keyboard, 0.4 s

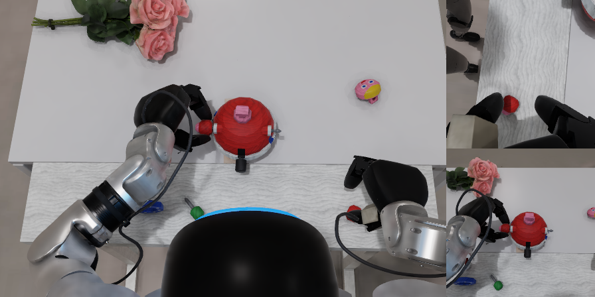R 156 778 204, -41 91 2, -8 -6 100, 34, tips -10 55 128, -14 98 125, -48 36 55. L -77 766 326, 63 77 -2, 5 -2 100, 23, tips 18 68 124, 18 98 128, 51 47 52. Camera 845, -6 93 35, 100 6 0

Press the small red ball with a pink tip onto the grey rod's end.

R> d7 f11 s5 e5 j1 z7 L> x23
